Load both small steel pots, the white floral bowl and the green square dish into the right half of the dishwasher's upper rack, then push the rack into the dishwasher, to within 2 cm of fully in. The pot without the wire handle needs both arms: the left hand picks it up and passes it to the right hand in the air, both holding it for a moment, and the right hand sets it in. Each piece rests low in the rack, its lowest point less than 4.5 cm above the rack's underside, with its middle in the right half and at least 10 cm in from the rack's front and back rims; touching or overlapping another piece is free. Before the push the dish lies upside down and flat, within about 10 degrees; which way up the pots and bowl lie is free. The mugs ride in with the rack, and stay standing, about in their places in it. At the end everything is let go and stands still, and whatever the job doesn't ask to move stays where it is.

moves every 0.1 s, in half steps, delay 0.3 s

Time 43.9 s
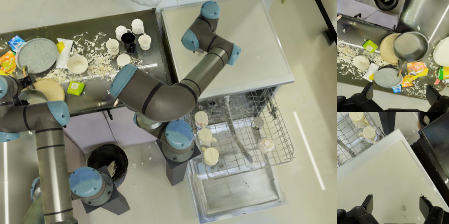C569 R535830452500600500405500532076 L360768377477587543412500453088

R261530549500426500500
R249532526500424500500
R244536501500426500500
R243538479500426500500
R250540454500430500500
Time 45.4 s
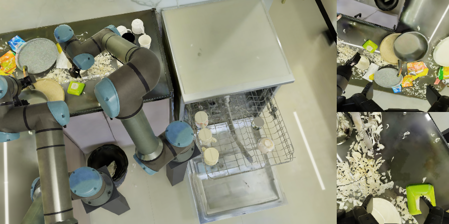C569 R392853437501600500465500406076 L360768377477587543412500453088

R483506482500494500500
R495502496
hold
hold
hold
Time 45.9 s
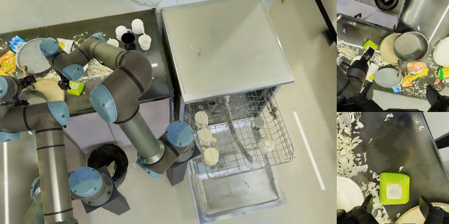C569 R380856426501600500478500403076 L360768377477587543412500453088

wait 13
R499534498
R499596494
R502624487500502500500
R503584489
R502526495
hold
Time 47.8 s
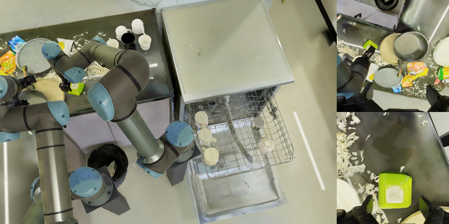C569 R380865426500600500478500403076 L360768377477587543412500453088

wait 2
R497500490
R493500472
R492500465
R495498475
R499498494
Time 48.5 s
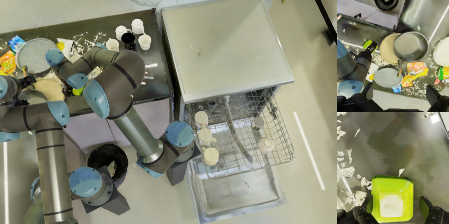C569 R380872424501600500477500403076 L360768377477587543412500453088

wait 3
R502504503
R503516510
R502522512
R502518508
R502508503
